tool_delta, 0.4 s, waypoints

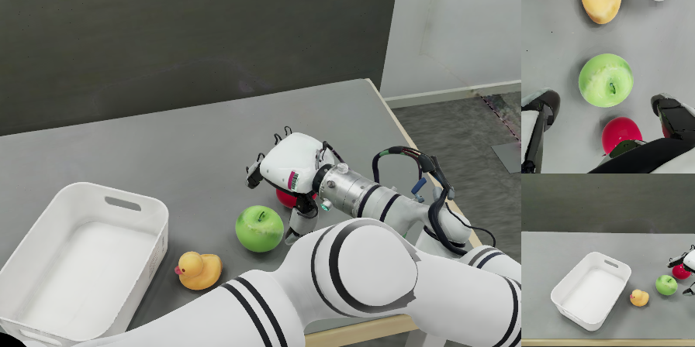R 19 742 646, -28 93 24, -58 -36 73, 90, tips 28 10 155, 25 128 165, 3 66 88, -17 69 82, -36 70 77. Camera 849, 0 72 70, 100 0 0

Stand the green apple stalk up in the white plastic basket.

R499497576501500501505t500500500i500499500
